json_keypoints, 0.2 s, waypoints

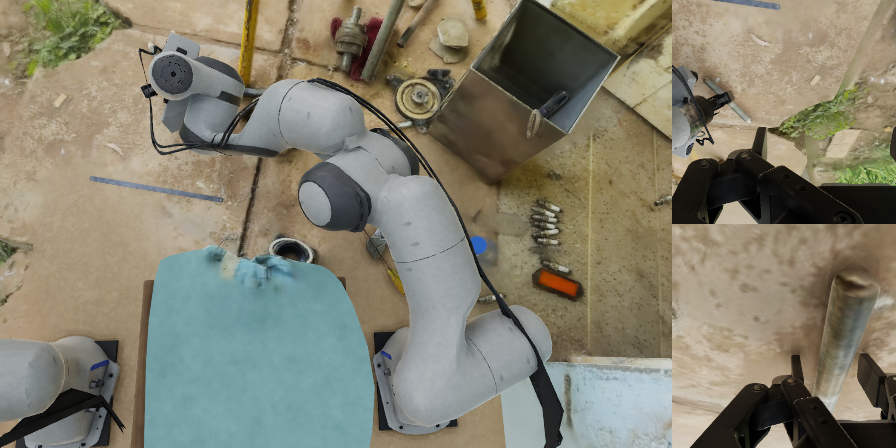R 674 202 13, 48 24 -84, -45 89 -1, 45. L 348 411 388, 48 0 -88, 2 100 1, 88. Camera 27 -78 1029, 27 -11 -96, -3 -99 11
{"right": {"points": [615.8, 173.3, 114.5, 688.4, 172.7, 13.6, 659.2, 230.9, 13.2]}, "left": {"points": [290.9, 410.6, 493.3, 349.0, 464.8, 388.5, 347.3, 357.3, 387.1]}}

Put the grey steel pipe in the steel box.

{"right": {"points": [615.9, 173.4, 113.9, 687.5, 176.3, 13.3, 661.3, 229.0, 13.3]}, "left": {"points": [290.9, 410.6, 493.3, 349.0, 464.8, 388.5, 347.3, 357.2, 387.1]}}
